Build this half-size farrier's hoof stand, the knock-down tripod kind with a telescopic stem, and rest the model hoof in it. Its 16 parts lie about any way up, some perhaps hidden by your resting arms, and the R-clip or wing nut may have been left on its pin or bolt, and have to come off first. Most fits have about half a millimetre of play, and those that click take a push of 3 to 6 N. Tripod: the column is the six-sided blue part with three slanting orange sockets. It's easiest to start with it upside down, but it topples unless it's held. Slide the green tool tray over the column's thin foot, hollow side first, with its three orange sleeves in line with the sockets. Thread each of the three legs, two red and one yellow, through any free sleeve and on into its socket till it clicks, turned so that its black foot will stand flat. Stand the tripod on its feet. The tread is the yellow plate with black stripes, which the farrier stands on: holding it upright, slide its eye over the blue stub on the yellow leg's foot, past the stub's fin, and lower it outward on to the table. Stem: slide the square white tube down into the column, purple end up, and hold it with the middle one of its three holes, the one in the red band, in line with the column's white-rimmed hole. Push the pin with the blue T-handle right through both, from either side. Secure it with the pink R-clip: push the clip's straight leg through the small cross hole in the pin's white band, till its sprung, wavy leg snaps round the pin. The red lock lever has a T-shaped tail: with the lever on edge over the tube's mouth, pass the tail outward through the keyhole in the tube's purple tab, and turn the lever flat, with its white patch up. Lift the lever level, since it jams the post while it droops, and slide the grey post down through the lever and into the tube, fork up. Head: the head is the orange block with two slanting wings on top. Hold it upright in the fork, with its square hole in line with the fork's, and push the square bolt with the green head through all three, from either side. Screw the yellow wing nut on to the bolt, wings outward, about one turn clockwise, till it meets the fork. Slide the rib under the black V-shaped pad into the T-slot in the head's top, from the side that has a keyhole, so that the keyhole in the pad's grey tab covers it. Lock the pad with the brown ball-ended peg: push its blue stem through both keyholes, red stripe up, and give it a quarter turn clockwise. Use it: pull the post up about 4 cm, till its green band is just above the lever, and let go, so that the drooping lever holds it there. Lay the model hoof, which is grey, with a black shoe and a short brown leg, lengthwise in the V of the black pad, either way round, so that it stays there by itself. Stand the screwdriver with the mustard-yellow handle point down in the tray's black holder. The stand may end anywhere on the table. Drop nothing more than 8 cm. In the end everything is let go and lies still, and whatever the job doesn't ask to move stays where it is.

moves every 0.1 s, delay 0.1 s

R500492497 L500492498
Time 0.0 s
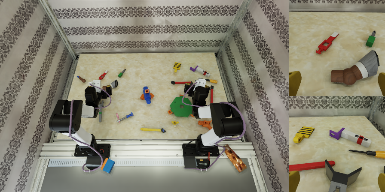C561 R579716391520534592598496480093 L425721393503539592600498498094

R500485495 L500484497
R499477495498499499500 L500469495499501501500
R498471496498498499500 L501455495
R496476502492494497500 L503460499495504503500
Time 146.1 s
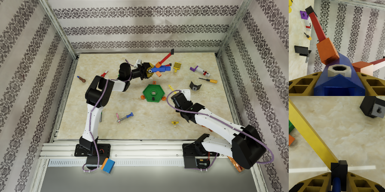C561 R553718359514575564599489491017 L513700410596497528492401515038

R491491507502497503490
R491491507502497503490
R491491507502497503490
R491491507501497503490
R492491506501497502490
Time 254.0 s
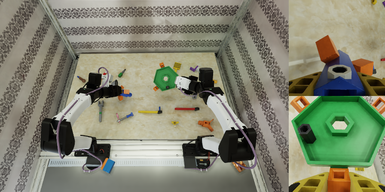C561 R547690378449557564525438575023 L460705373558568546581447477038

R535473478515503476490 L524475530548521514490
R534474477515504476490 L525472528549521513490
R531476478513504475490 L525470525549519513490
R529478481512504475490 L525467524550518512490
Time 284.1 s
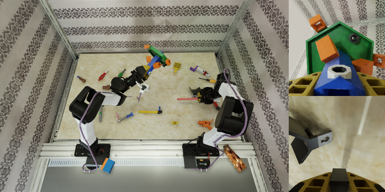C561 R581722372465589530502532405016 L505668392582465545520592535038

R503451557542492488490 L516502558526500507490
R501443553543492488490 L515507554523499508490
R499438550544492487490 L514510551520499508490
R497432545544492487490 L511512537513499508490
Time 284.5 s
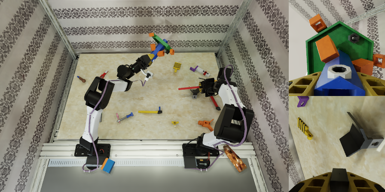C561 R582708385472577557513562423016 L511667412583457536516580558038

R495426541545492487490 L508514527507500507490
R493419536546493487490 L505516514502500506490
R492413530547493487490 L503514508500501505490
R489407524548493486490 L501513505498500504490
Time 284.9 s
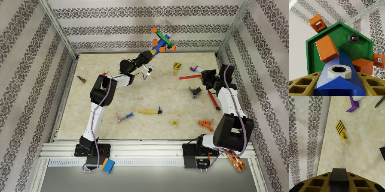C561 R581690394475556579525582449016 L513668420584456532513573567038

R488401518550493486490 L500512505498500504490
R484394513554492487490 L499511506497500503490
R481388508558491488490 L499511506497500503490
R480405509553492490490 L499509506497500502490
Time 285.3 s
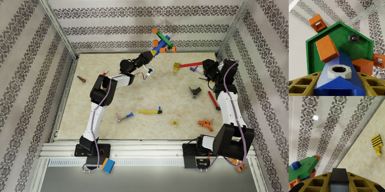C561 R577666398473526593536592485016 L514669420585458532512573567038

R480423509546493491490 L500508505
R484450509534495493490 L500505503
R490472511524498495490
R495484508517499497490 L500498499
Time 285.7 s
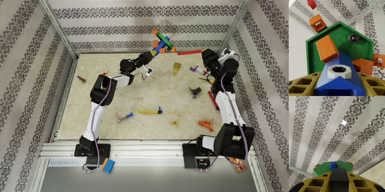C561 R572649400467497594542589518016 L514671421586460533510576565038

R498486504514500497490 L500497498
R499484501513501498490 L500497498
R499485500512501498490 L500497498
R499486501512501498490 L500497499
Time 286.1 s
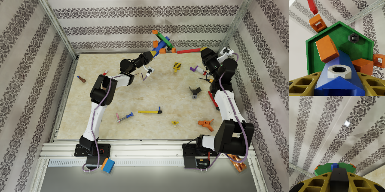C561 R571649402466494594543588521016 L514672421586460533510576565038

R499487501511501498490 L500497499
R500486501511501498490 L500497499
R500485500510501498490 L500497498
R501483499510501498490 L500497499
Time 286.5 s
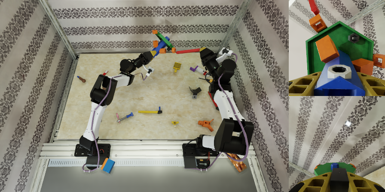C561 R570650402466492594543587523016 L514672421586460533510576565038

R501483498509501499490 L500497499
R501487498507501499490 L500497499
R501492499504501500490 L500497499
R501496500 L500498499
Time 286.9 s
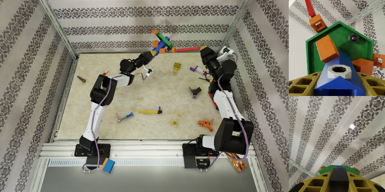C561 R570646402465486593544585529016 L514672421586460533510576565038

L500498499
L500498499
L500498499
L500498499
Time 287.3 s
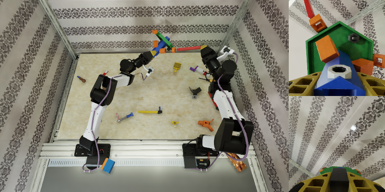C561 R570645402466485593545584530016 L514671421586460533510576565038

L500498499
L500498499
R500502500 L500498499
R499503499499500500490
R498504500
R496506500499501499490
R495505500
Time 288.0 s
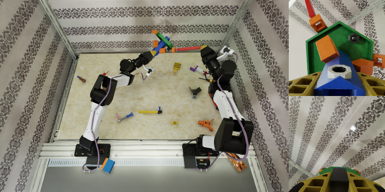C561 R570646402466485593544584530016 L514671421586460533510575565038

R496505500
R499502500
hold
hold
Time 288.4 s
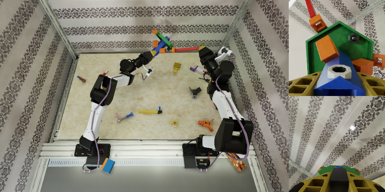C561 R569647402467485593545585529016 L514671421586460533510575565038

hold
hold
R500501500
R499501500
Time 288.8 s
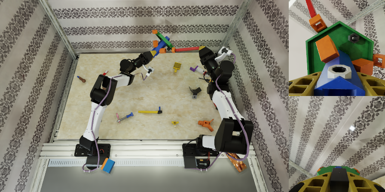C561 R569647402467485593545584529016 L514671421586460533510575565038

R498501500
R497501500
R497502501
R497502501
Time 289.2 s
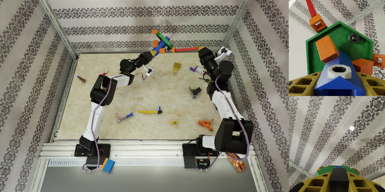C561 R568647402467486593546584529016 L514671421586460533510575565038

R496502501
R496501502
R496501502
R496501502
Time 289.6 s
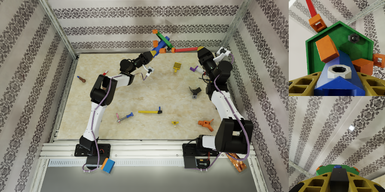C561 R567648402467486594546584529016 L514671421586460533510575565038

R495502502501501500490
R495502502
R496501501
R498500501
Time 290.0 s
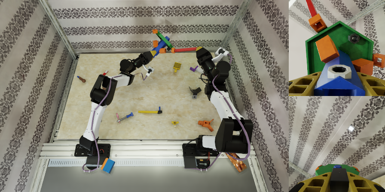C561 R566648403468486594546584528016 L514671421586460533510575565038

hold
hold
hold
hold
hold
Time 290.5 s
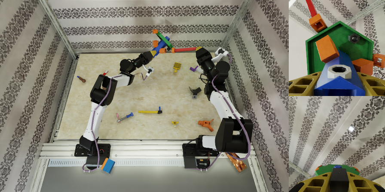C561 R566648403469486594546584528016 L514671421586460533510575565038

hold
hold
hold
R499500500500500501506
hold
